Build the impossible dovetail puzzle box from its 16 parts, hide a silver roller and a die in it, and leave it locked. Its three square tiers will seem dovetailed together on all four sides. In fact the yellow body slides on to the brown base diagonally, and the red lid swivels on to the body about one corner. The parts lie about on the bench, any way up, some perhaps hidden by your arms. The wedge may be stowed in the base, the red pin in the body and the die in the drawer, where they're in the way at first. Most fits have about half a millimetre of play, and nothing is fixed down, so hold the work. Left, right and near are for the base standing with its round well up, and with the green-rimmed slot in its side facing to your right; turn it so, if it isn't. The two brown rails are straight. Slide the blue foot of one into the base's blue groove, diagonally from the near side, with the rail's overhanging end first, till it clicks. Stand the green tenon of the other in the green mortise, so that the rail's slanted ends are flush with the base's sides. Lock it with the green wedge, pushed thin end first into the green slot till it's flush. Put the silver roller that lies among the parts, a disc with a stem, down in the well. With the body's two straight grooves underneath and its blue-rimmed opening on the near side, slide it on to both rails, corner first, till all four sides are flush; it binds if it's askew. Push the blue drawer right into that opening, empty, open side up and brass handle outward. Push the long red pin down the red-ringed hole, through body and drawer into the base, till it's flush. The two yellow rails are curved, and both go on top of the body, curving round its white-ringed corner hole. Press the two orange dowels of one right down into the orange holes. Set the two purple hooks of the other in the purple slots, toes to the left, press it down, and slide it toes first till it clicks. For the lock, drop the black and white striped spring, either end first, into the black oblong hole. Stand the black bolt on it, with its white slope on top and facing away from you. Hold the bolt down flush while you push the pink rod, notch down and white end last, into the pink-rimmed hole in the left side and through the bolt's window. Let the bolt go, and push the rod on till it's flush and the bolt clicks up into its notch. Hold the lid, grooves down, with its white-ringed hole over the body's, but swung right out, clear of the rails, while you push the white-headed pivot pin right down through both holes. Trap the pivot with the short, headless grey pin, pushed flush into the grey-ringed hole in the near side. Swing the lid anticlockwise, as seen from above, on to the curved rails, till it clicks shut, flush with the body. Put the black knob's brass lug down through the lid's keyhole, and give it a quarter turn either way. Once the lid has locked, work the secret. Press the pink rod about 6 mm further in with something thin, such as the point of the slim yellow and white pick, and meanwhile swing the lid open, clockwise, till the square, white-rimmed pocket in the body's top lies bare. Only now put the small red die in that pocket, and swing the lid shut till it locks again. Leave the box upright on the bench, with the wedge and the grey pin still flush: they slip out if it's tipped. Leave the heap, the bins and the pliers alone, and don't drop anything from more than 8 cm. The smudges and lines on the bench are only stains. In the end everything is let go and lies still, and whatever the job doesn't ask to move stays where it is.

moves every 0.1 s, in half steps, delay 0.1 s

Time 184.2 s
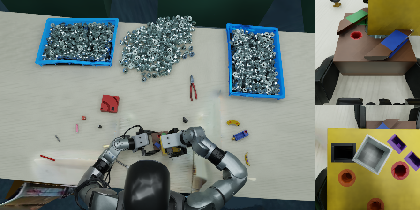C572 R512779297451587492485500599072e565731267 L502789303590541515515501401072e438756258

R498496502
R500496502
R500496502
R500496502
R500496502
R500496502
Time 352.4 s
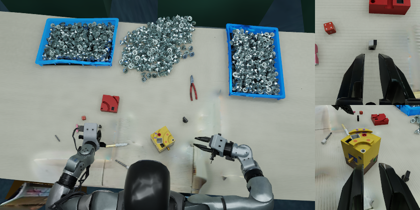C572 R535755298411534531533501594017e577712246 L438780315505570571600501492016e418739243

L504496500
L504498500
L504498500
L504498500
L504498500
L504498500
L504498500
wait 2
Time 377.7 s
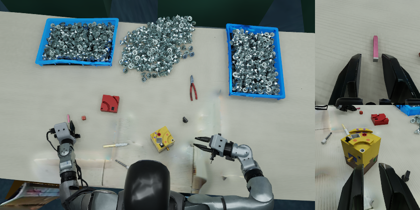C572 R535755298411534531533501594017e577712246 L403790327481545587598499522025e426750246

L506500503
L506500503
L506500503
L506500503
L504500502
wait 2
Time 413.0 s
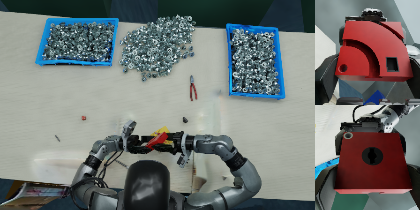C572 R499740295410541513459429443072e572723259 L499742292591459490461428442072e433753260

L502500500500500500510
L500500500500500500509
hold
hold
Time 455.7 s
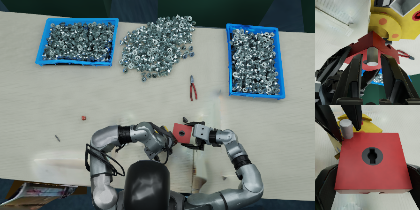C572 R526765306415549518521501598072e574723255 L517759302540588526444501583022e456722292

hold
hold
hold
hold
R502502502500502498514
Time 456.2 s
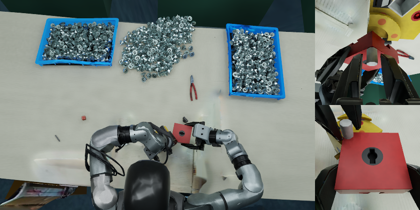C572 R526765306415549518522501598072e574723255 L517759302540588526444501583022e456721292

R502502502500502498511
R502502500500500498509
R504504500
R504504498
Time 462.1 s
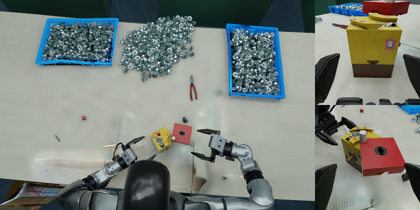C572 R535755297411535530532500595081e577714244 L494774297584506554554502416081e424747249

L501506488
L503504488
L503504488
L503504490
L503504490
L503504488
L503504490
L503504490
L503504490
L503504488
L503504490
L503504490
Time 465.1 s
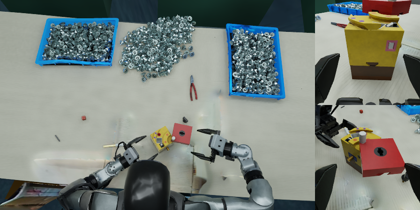C572 R535755298411535531533500595081e577714244 L496774298584507553554501416081e425748250

hold
hold
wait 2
L506502501500502500500
L510502505
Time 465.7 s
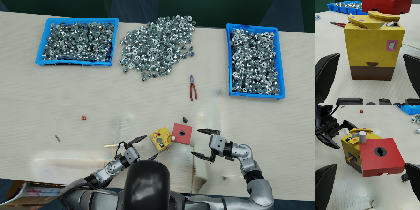C572 R535755298411535531533500595081e577714244 L496774298584507553553500415081e426749250

L511502507
L510504505
L513504507
L515504509
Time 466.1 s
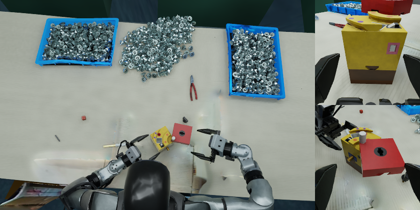C572 R535755298411535531533500595081e577714244 L498775299585507553553500415081e427750251

L511502507
L508502505
L508502505
L513502507
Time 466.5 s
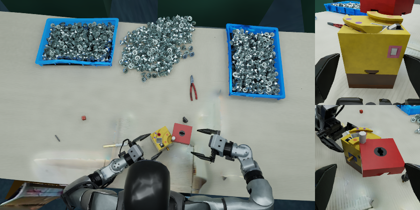C572 R535755298411535531533500595081e577714244 L501775300585507552552500415081e428751252

L513502507
L511502507
L506502505
L504500502
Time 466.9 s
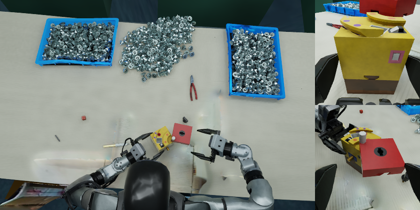C572 R535755298411535531533500595081e577714244 L503775301585507552552500415081e430752253

hold
hold
hold
hold
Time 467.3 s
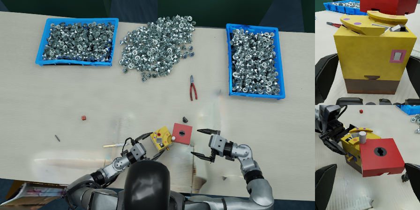C572 R535755298411535531533500595081e577714244 L503776301585508552553500415081e430752254

hold
hold
L500500500502502500460
L500500500502502500460
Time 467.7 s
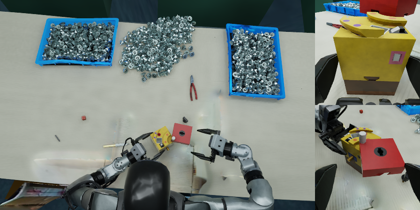C572 R535755298411535531533500595081e577714244 L503775301585507553553500415076e430752254

L500500500500502502460
L500500500500500502460
L500500500500500500460
hold
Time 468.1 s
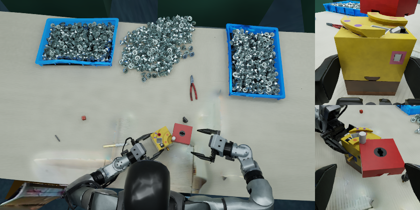C572 R535755298411535531533500595081e577714244 L503775301585507552552500415072e430752254

hold
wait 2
R473504490494520504460
R446510478491542509460
R450506476491532509460
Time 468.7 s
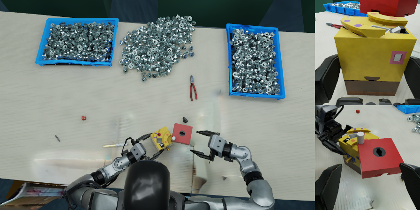C572 R534756297414535537540502591059e577713243 L503775301585507552552500415072e430752254

R467500487499514506460
R490500497502502502463
R498504496500500500479
R485518487498520500500
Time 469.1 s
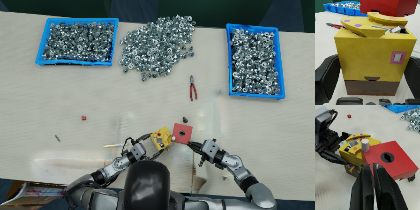C572 R529755296417533546550505586001e577710241 L503775301585507552552500415072e430752254

R474530482500542498500
R474538478502546498500
R483534483506542496500
R489528489504530496500
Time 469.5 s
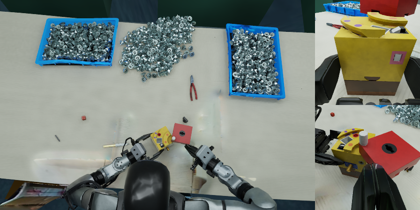C572 R527760295431534564569504572000e577711239 L503775301585507552552500415072e430752254

R491524487502520496500
R493518489500510496500
R493514489500506498500
R493508491
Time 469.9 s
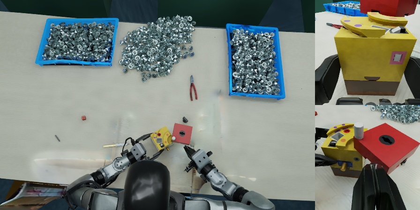C572 R527763294442534574579500562000e577714238 L503775301585507552552500415072e430752254

R491506489
R491506489
R491506489
R491504489
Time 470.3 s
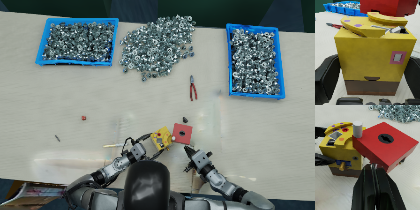C572 R527764294443534575579499561000e577715238 L503775301585507552552500415072e430752254

R491504489
R491504491
R491504491
R491504491
R491504491
R491504491
R491504491
R496502494
R498502496
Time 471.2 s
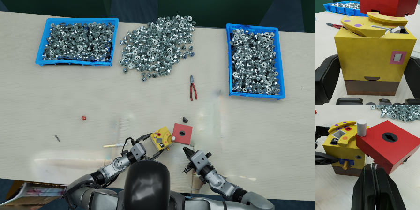C572 R526764293442534574579500562000e577715238 L503775301585507552552500415072e430752254

hold
hold
R502502502498488500500
R506502505498478500500
R513500511500472500500
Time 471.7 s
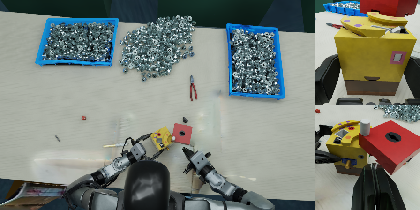C572 R525764293439534571576500566000e577715238 L503775301585507552552500415072e430752254

R517500513500474500500
R516498519500480498500
R514498521500486500500
R512498523500490500500
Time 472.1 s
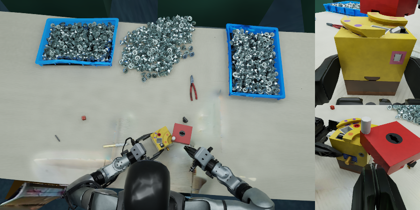C572 R527765294428535560564500577000e577715240 L503775301585507552552500415072e430752254

R512500523500492500500
R510498525502494500500
R510498525502494500500
R508498525500494500500
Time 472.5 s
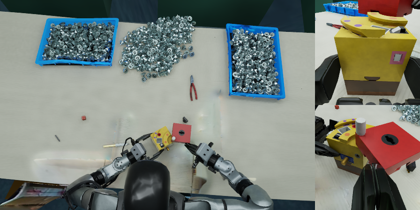C572 R528765297424535555559500581000e577717241 L503775301585507552552500415072e430752254

R508496527500494500500
R506496528500494500500
R506496528502494500500
R504496528502494500500
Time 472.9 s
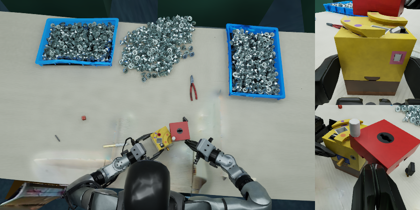C572 R528765300421535550554501584000e577719243 L503775301585507552552500415072e430752254

R504494528502496500500
R502494528502496500500
R502492528502494500500
R500492528502494502500
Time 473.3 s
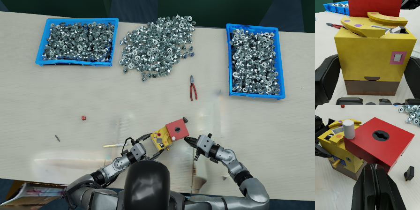C572 R527766303419536546549500587000e576721246 L503775301585507552552500415072e430752254

R500492528502494502500
R498492528502496502500
R498490528502494500500
R496490528502494500500
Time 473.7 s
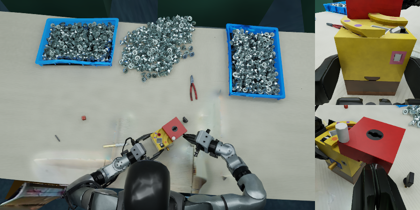C572 R526766306416535541544501590000e575724249 L503775301585507552552500415072e430752254

R496492526502494500500
R494492525502494502500
R494494525502494500500
R492494523502494500500
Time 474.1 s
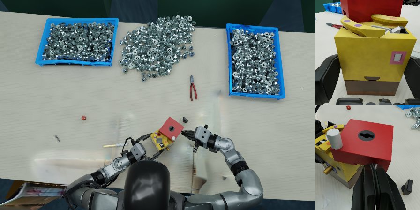C572 R524765309414535537540501592000e574726252 L503775301585507552552500415072e430752254

R492494523502494500500
R492492521502492500500
R490492523502492500500
R490492521502492500500
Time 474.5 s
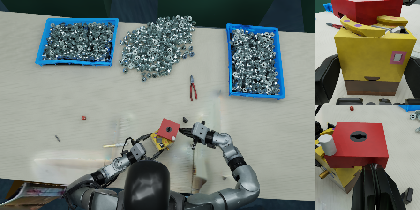C572 R522765311412535532535501594000e572728255 L503775301585507552552500415072e430752254

R490492519502494500500
R495492514
R493492513504496502500
R491490515504496502500
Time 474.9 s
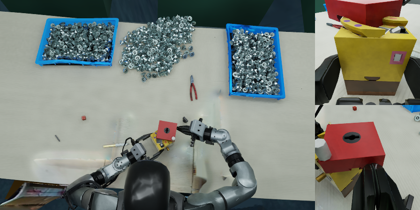C572 R520766313411536528531502595000e571729258 L503775301585507552552500415072e430752254

R491490515504496502500
R491488513504494502500
R489490513504494502500
R489488511504494502500
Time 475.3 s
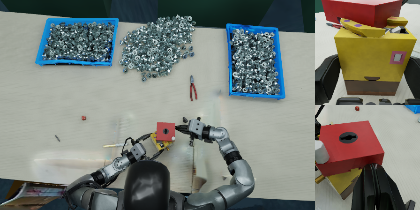C572 R518766313410535525527501596000e569730260 L503775301585507552552500415072e430752254

R495488510
R499488510
R499488510
R499488510
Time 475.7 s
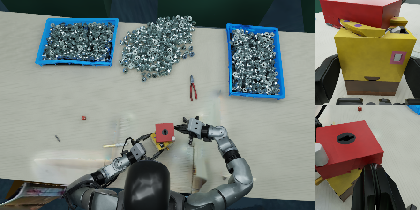C572 R517766314409535523525501597000e569730261 L503775301585507552552500415072e430752254

R499488510
R499486510
R499486510
R501488508
R501490508
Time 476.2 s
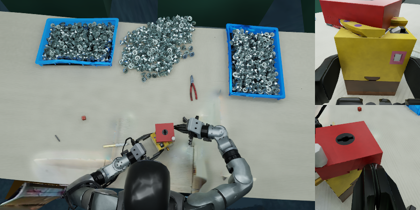C572 R517766314409535523525501597000e568730261 L503775301585507552552500415072e430752254

R501490508
R501490508
R499488508
R499488508
R499488508
R501490506
R501490506
R501490506
R501490506
R501490506
R501490506
R501490506
R501492506
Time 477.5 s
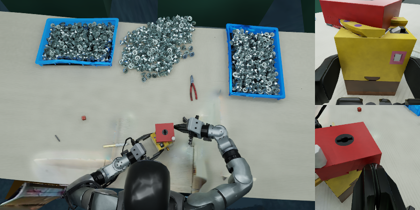C572 R517766314409535523525500597000e568730261 L503775301585507552552500415072e430752254

R500494504
hold
hold
hold
L500500500500500500514
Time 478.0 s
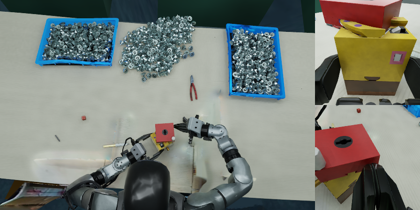C572 R517765315409535523525500597000e568730261 L503775301585507552552500415072e430752254

L500500500500500500510
L500500500500500500509
hold
hold
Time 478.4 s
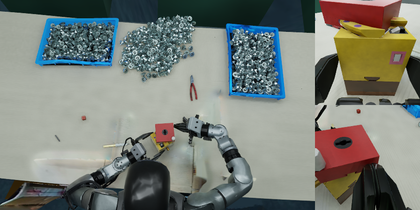C572 R517765315409534523525500597000e569730261 L503775301585507552552500415081e430752254

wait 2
R526496494498502500500
R551492486498504502500
R564482469499508506500
R556476455499510510500
R544470450499510510500
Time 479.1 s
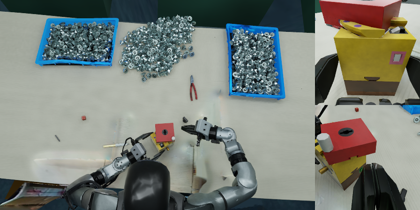C572 R526763311410534527529502596000e571728257 L503775301585507552552500415081e430752254

R519474468501506510500
R512476473502502504500
R512482473502500498500
R518484470
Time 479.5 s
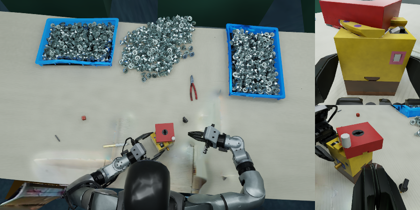C572 R531759305410531530532502595000e575723250 L503775301585507552552500415081e430752254

R512486475500500498500
R510490479
R508492481500502498500
R507494485
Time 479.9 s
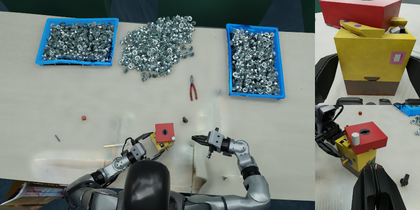C572 R533756301410533530532501595000e576718247 L503775301585507552552500415081e430752254

R507496485
R507498487500502498500
R507498487
R507498487
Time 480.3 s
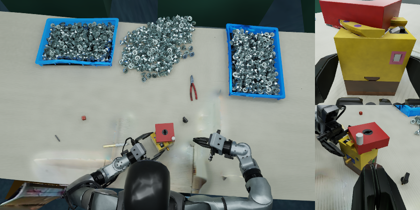C572 R534755299411533530532500595000e577716245 L503775301585507552552500415081e430752254

R505500492
R504502496
R502504496
R502506496
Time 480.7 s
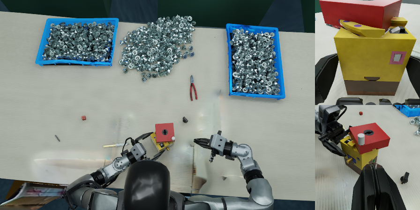C572 R535754298411533531532500595000e577714244 L503775301585507552552500415081e430752254

R504506496
R504506498
R504506498
R504506498
R504506498
R504506498
R504506498
R502506498
R502504498
R502504498
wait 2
L481498490
L464498481
L460492477
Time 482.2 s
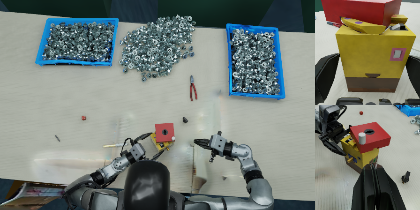C572 R535755298411533531533500595000e577714244 L501776300585508552552500415081e429751253

L479488486
L483490487
L483494487
L479496488
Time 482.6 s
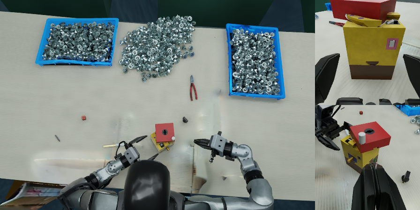C572 R535755298411534531533501594000e577714244 L496775297585508552552501415081e426748250

L483494491
L485494491
L487494493
L489496493
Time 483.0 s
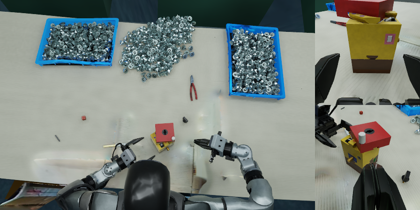C572 R535755298411534531533501594000e577714244 L493775296585508552552501415081e424747249

L489496493
L489498493
L492498495
L496498498
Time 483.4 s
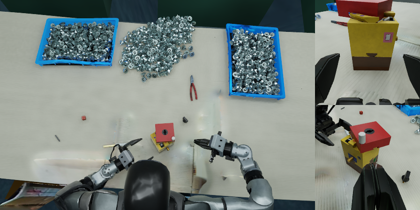C572 R535755298411534531533501594000e577714244 L491774295585507552552501415081e423746248

hold
hold
hold
L498500500498498500460
L498500500498498500460
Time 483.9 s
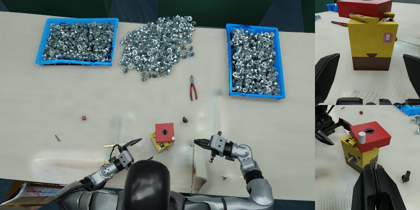C572 R535755298411534531533501594000e577714244 L491774294585507552552501415074e423745248

L500500500500500500466
L500502500500500500486
L500502500500500500495
hold
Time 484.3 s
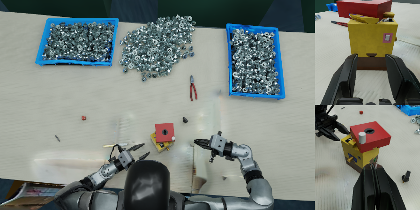C572 R535755298411534531533501594000e577714244 L491774294585507552552501415034e423745248

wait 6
L496502504498496502500e500500500
L488502521498488502500e500500496
L473504542494476502500e501502494
L453506566492460503500e501504490
L433508584488448503500e503506486
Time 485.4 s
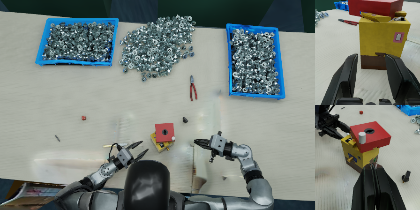C572 R535755298411534531533501594000e577714244 L488775299580509559560500420034e423746247

L410508594486438503500e502506482
L386510596482430504500e502506478
L363512588480422504500e504504476
L346514573476418504500e504504474
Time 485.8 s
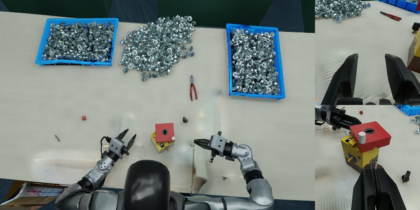C572 R535755298411534531533501594000e577714244 L472777314552517583585495448034e424747244

L332514552474416502500e504504472
L324516529472418500500e503502470
L324516503472420500500e503500470
L328514480470424501500e503498468
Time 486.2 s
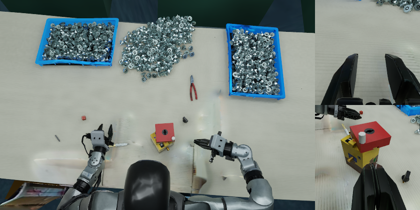C572 R535755298411534531533501594000e577714244 L444781321507533594600491496034e424748238

L338510461470428499500e503498468
L353506446472434498500e503496470
L370502437474440498500e503496470
L390498433478450498500e504494472
